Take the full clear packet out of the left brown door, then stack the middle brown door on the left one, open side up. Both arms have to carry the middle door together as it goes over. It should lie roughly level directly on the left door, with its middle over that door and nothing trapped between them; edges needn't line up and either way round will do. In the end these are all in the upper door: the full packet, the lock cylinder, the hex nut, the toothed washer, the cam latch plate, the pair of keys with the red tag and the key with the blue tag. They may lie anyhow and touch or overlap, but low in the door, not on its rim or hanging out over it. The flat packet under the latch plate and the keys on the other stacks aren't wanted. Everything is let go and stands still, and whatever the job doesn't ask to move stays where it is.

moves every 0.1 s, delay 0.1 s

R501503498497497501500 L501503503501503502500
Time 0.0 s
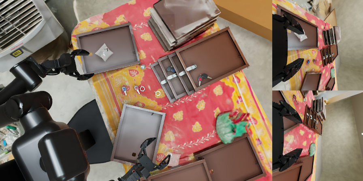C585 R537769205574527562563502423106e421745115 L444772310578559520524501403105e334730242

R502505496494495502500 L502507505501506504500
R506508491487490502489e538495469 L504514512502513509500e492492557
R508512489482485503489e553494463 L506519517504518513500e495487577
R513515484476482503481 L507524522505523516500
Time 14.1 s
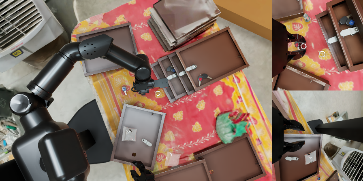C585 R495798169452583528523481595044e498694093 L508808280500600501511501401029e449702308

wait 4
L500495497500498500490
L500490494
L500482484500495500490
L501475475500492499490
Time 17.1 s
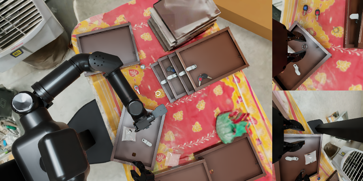C585 R495798169452583528523481595044e498694093 L509802236500600499554500416043e456712298

L533492553500489500500e493497509
L538497561500488500500e495501506
L537501560500488500500
L532506551500489500500
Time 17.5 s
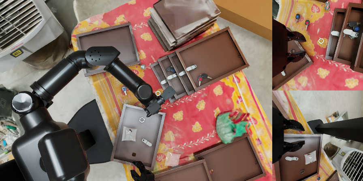C585 R495798169452583528523481595044e498694093 L522800257500600500565500424043e454711300

L527509544500490500500
L517510528500492500500
L510509517500494500500e501512493
L503505505e500510495
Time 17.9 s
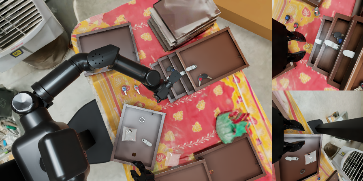C585 R495798169452583528523481595044e498694093 L531803272500600500574500433043e456712298

L501502500
hold
hold
hold
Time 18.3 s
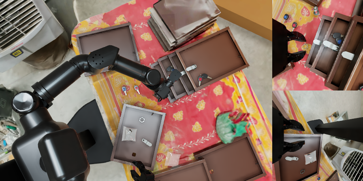C585 R495798169452583528523481595044e498694093 L532804273500600500575500434043e456714297

hold
L500502499
L500504499
L500505500
L500504501
L500505501
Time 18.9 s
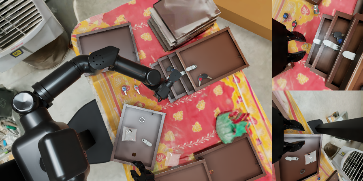C585 R495798169452583528523481595044e498694093 L532805273500600499575500434043e456715296

L500506501
L499506501e499509497
L499504502e498509498
L500503499
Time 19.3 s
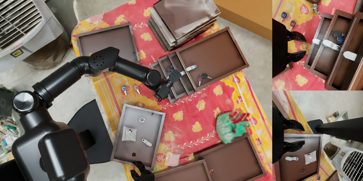C585 R495798169452583528523481595044e498694093 L532807273500600500575500434043e456716295

L500503501
L500504500
L500504501
L499504501
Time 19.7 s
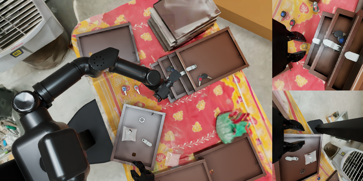C585 R495798169452583528523481595044e498694093 L532808273500600499575500434043e456718295

L500500500
hold
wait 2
L500501501500500500460
L500501500500500500460
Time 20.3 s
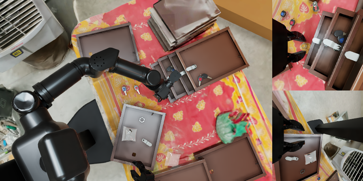C585 R495798169452583528523481595044e498694093 L532808273500600499575500434039e456718294

L500501500500500500465
L499501500500500500470
L499502500500500500470
L499502500500500500470
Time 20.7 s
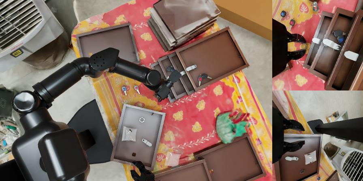C585 R495798169452583528523481595044e498694093 L533808273500600499575500434030e456717294

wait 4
L497497498500502500490
L495492496500504500490
L487483488500509500490
L482477481500512500490
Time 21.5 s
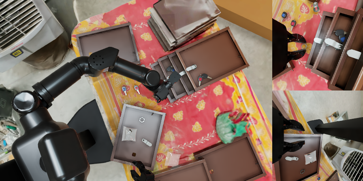C585 R495798169452583528523481595044e498694093 L530806271500600500572500431030e455717296

L472480468500515500490
L465484460500517499490
L458491453500518499490
L454497451500518500490
